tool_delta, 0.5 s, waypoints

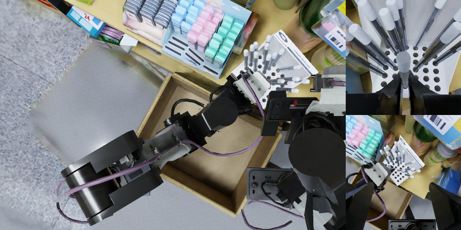R 161 557 47, 2 54 84, 100 -2 -1, 87. L 126 812 113, 71 30 64, 67 -1 -74, 7. Camera 872, -9 100 3, 100 9 0

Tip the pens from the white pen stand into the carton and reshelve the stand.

L488512466499498501493
